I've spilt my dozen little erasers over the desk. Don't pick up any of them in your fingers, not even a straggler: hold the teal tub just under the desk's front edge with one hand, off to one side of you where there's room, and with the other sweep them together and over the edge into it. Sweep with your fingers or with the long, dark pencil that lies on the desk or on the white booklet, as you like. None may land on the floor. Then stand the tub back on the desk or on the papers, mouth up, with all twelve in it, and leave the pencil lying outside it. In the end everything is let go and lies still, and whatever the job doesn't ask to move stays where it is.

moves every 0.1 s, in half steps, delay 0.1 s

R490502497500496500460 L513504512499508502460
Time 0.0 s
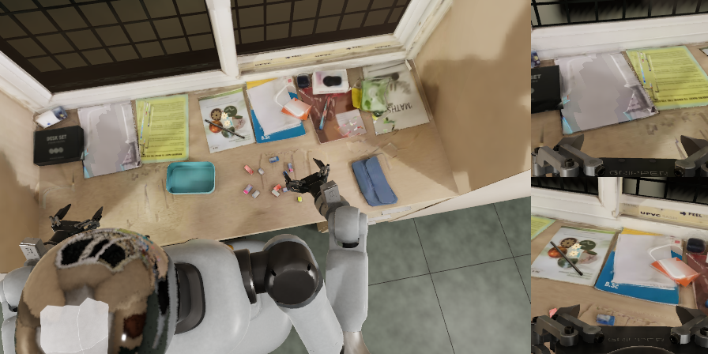C574 R526749332464558573590500544102e548710188 L362752300507559581600497494102e386701156

R480506497500492500460 L527508522499514504460
R461514491500486500460 L550514543498528508460
R447518489500480500460e546472507 L567522558497538510460e376498548
R426524483500472500472e558470516 L578524570499544512460e353498573
R413532478501466498486 L585530574497548512473
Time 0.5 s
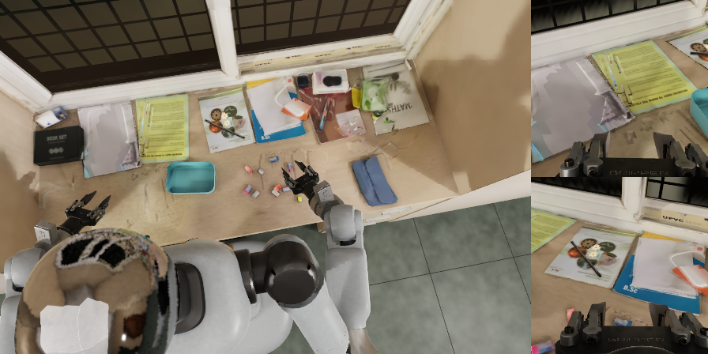C574 R517750331455557569584500555041e553708190 L374756309521561577596504471040e368702164

R403534477501464498500 L585530576497548512488
R400532480502464501500 L581530573496546513500
R398530480502464501500 L571528564497540512500e391486638
R400532478502464499500 L561524557497536510500e413480633
R398528480502462501500e547522578 L552524550497532510500
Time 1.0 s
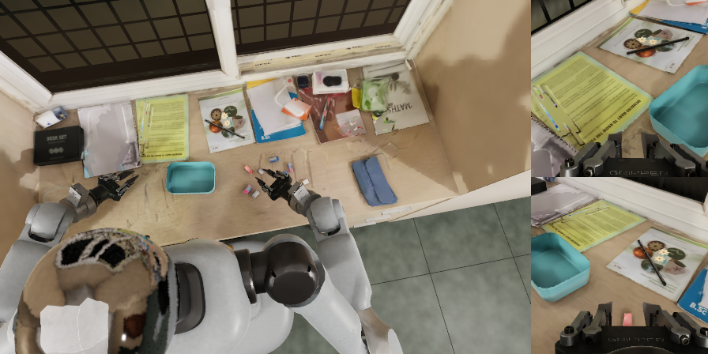C574 R495758326438557554565498576033e564708199 L393761326542565563577511437021e337702192

R398530480502462501500e542528589 L549520547497530510500
R402532481502462499500 L547520547497528510500
R400530480502462499500 L545518548498528508500
R401528483502462499500 L552518552498530508500
R399528482502462501500 L553520556497530510500
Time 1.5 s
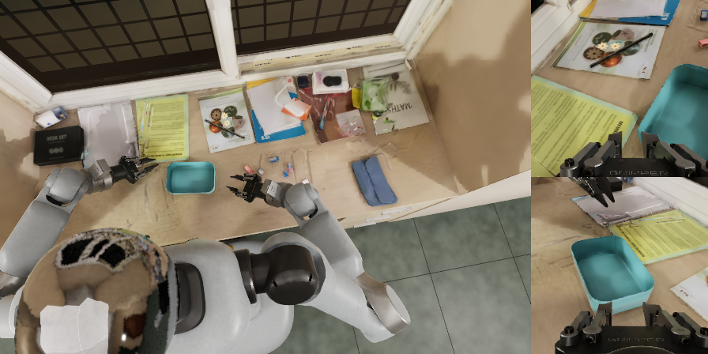C574 R467766320423557529532495595033e572717223 L408767338554571546552515416021e332708224

R405530484502464501500 L562522561497534510500
R407528484502466499500 L566524567497538510500
R420522488502472499500 L573526574497542512500
R434518490502476501500 L575530579496546513500
R456514494502484501500 L571530578496544513500
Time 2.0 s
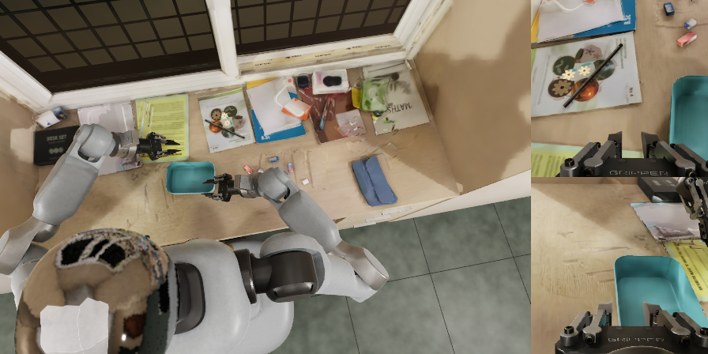C574 R446772316418557508504493600033e566729243 L424772352559576526520517404021e340715254

R470510496500490500500 L564532574496540513500
R486506498 L558530568497536512500
R496502501 L553528563497532512500
L543526556497528512500e584448599
L538522550495524509500e585440588
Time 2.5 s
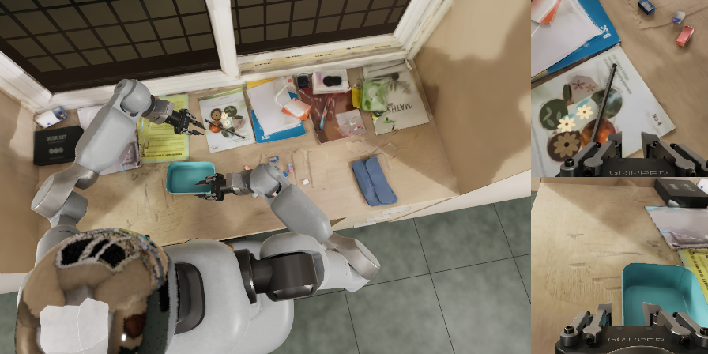C574 R439775315418557501496493600033e562732249 L445778371556583500477515404021e366710291

L523522544495520509500
L523520536498516508500
L511514526498510506500
L504510516497506503500e536466527
L495506509e513476514
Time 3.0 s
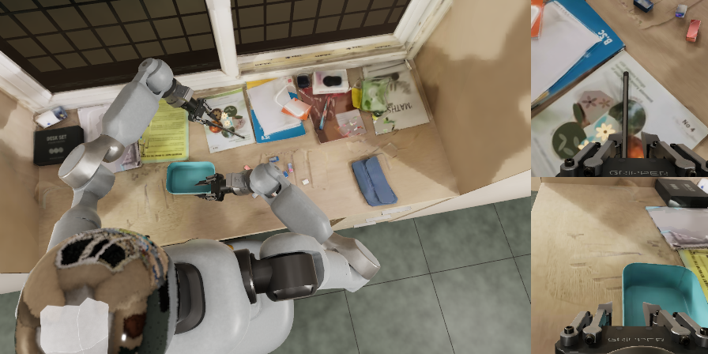C574 R439775315418557501496493600033e562732249 L453782379551585489460512409021e385699307

L488506505
L495502503
hold
hold
hold
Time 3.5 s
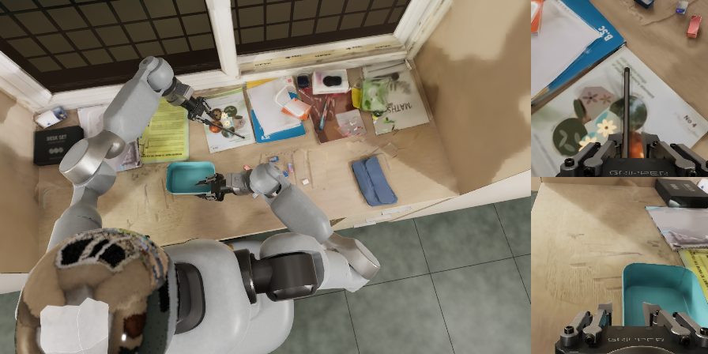C574 R439775315418557501496493600033e562732249 L452782380550586488459511409021e387697308

hold
R496506501 L502506501
R492512500501500498500 L504514501501500502500
R484522500500500494500 L510530503
R477530500500502492500 L516544502501500502500
R473534501502502494500 L512546501501500504500
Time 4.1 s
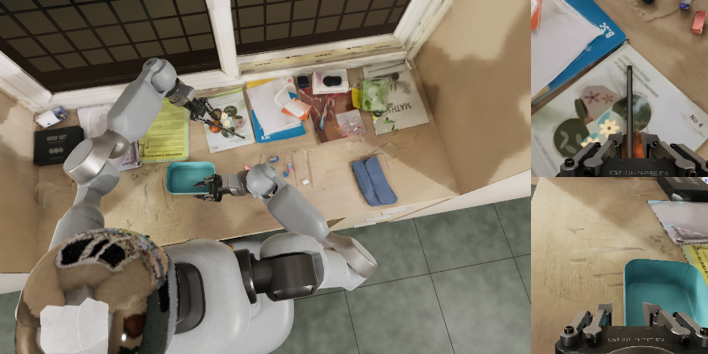C574 R437778315420559501496492600033e560734251 L454786381549587489459512410021e390697309

R471538498500500494500 L508542500e533494507
R473536499498500493500 L504530501e519492505
R475532501500502494500 L493522504
R481526501502502494500 L495510505
R486518498 L498508501
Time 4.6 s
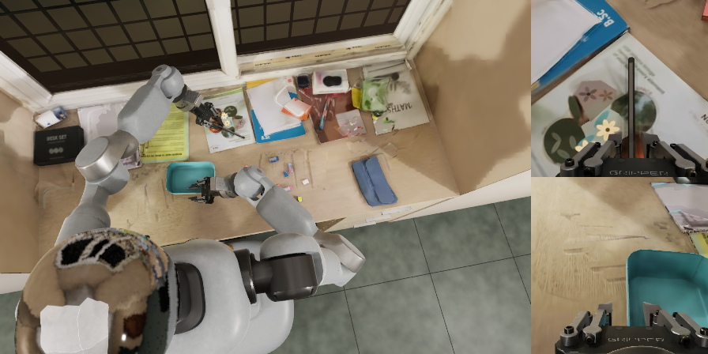C574 R431786315423564502496492600033e554737253 L456794381548587490459512410021e396696310

R494508500499500498467 L499504502499500502480
R499504502498500499467 L498502501499500502480
R501500502500500500480 L499502502499500502489
L499500502500500500494
Re494504492 L500500500498502499494
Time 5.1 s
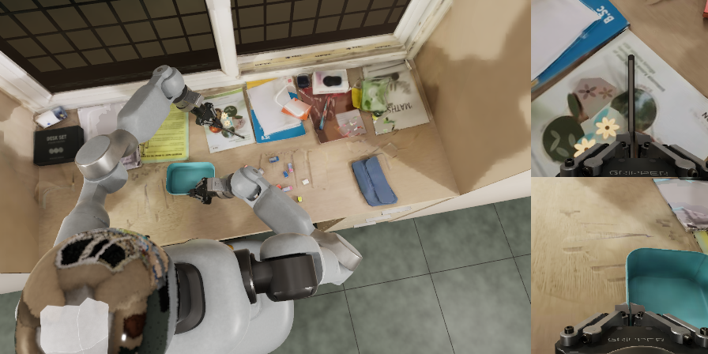C574 R429788315424565501496493600002e552738254 L456794381547588491459512410007e396695311

Re494504492 L500500500498502499494
hold
R500490500499502502499 L499490498500500500494
R500480500500500506499 L497478495
R500458500501498513499 L496458491
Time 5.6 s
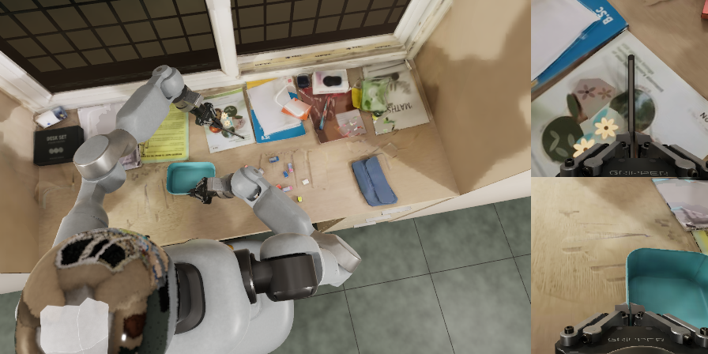C574 R429787315423564502496493600002e552738253 L455793381547588490459512410007e394694310

R502446501500500515499 L499444487
R502452501499500510499 L503452488
R501466498500500506499 L507466490
R501482502 L507484491
R500494500 L502492499
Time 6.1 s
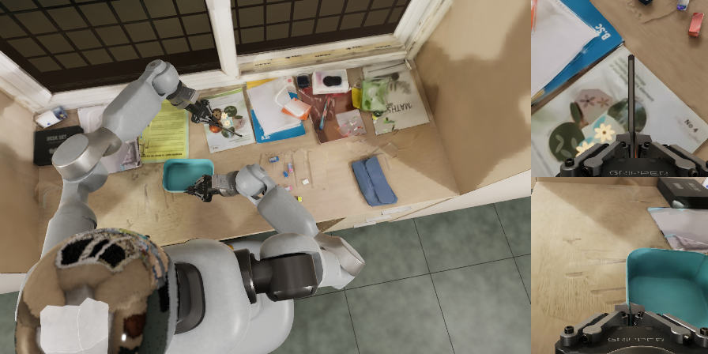C574 R429778315418557501496493600002e554737251 L454784379547588490459512410007e384692310

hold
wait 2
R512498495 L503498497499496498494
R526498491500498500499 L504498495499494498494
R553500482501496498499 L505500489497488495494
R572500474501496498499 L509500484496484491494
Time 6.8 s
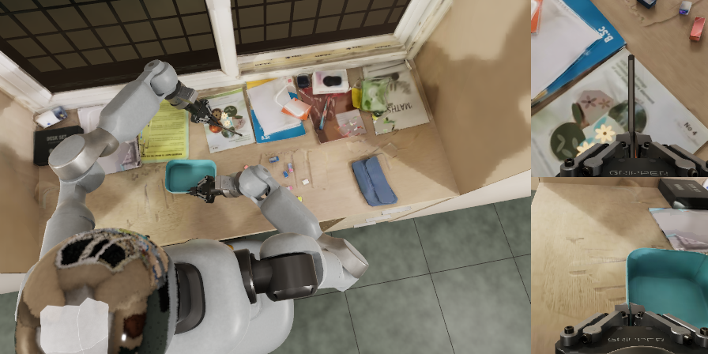C574 R431777314418557501496492600002e556736250 L454783379548587491461512409007e382692309

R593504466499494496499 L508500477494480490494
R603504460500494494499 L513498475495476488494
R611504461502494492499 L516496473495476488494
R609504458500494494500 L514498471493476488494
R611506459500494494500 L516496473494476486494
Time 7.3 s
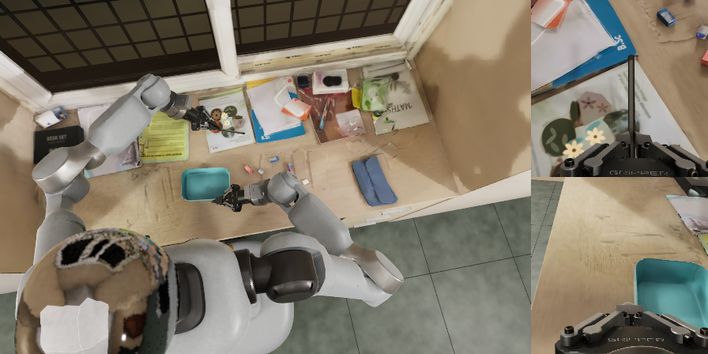C574 R457777304420560496490492599000e575720240 L456783374557582499485510402007e369698302

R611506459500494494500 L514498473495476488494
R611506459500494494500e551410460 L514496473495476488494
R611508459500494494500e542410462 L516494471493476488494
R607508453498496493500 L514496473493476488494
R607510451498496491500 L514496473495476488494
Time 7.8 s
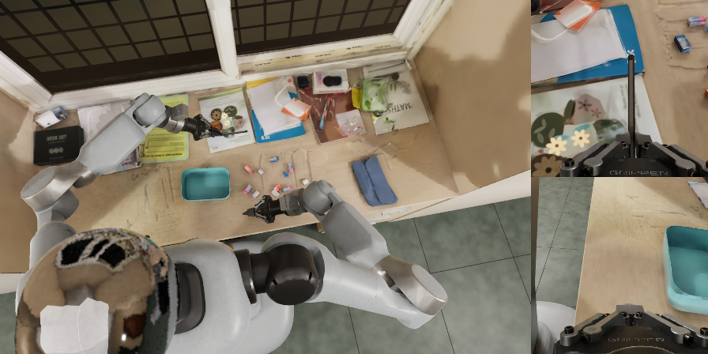C574 R484777294422562492483492598000e588697230 L460782368565576510510504401007e360705291

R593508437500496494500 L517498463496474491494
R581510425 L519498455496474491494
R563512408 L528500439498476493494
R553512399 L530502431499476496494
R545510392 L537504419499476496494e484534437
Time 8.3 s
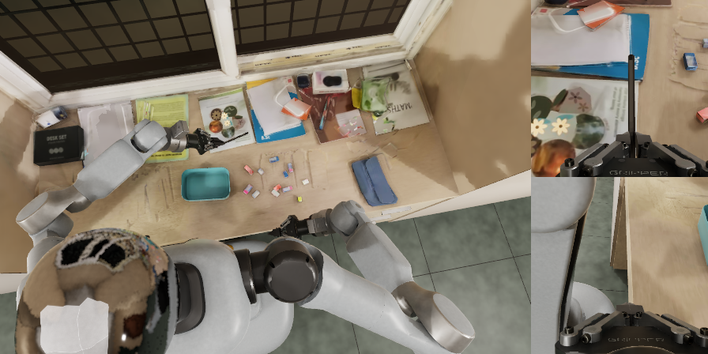C574 R504779275424565491480491598000e589680215 L463783359565572525536500407007e353715277

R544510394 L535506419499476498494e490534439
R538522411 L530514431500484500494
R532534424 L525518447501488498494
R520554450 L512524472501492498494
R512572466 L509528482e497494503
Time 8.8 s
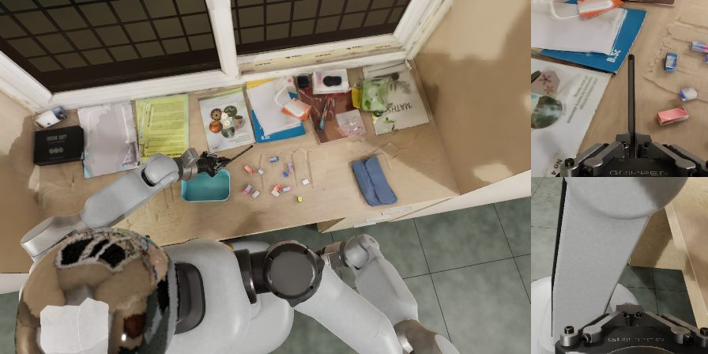C574 R513785253425565490480492598000e581673199 L470787344560571536552500414007e352723263

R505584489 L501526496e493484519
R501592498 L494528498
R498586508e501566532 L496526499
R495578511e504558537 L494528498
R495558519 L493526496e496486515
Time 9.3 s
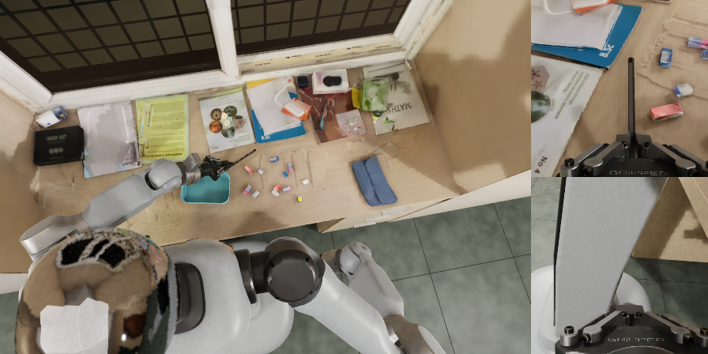C574 R513805250424565491481492598000e579687201 L471791343561570537552500414007e352722264

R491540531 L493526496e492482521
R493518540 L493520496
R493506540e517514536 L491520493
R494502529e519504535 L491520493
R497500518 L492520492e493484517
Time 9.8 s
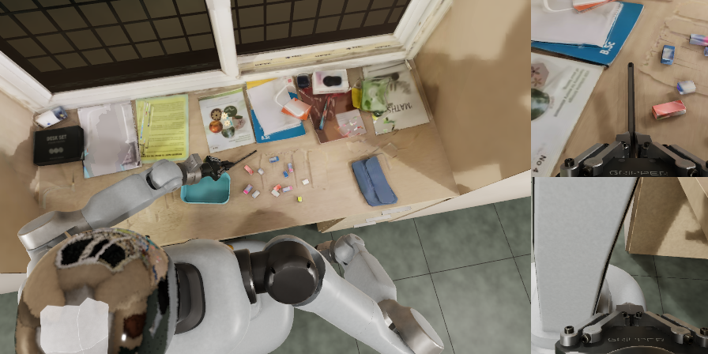C574 R511812258424565491482492598000e580695208 L472793344562569537552500415007e351720267

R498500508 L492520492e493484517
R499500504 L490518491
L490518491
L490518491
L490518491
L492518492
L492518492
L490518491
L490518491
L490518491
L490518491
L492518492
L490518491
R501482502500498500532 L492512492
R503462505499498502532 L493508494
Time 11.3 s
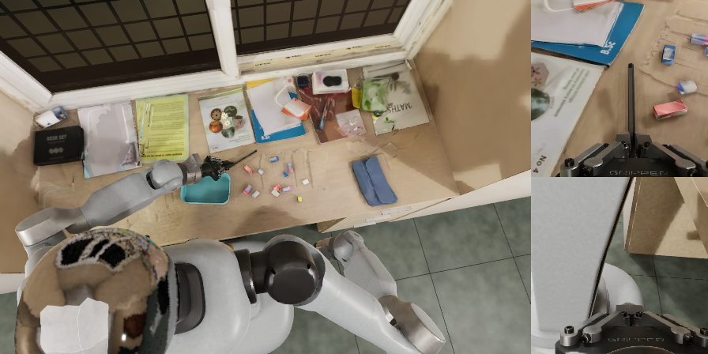C574 R511811260425565490481493598003e582694211 L472793344562569537552500415007e350717270

R504426507499500502525 L494496500
R506402508499500502507 L496486505e492474527
R488390528501500504500 L497476518499506502495e491462539
R472392548500502506500e527440522 L494472529501510502495
R446418572500504506500e523484538 L484482541500512500495
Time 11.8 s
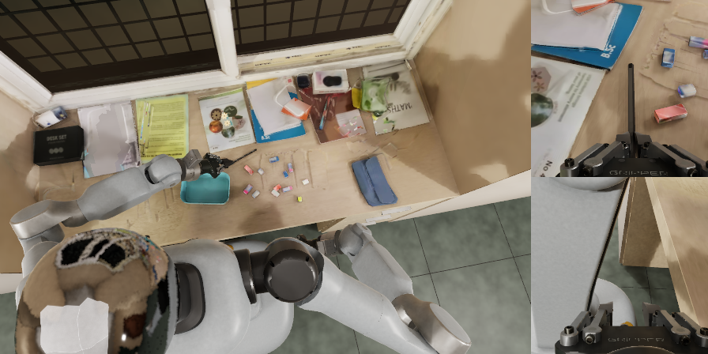C574 R510790266422562491483493598032e588682213 L471790346562571534550499413007e349712274

R431448584500504506500 L482488543500516500495
R415460595502506509500 L477494545501514502495e501458542
R413468596500508506500 L480494540501512502495e504460538
R406474584501508504500 L484500527499508502495
R399478571503508505500 L488500520499504502495
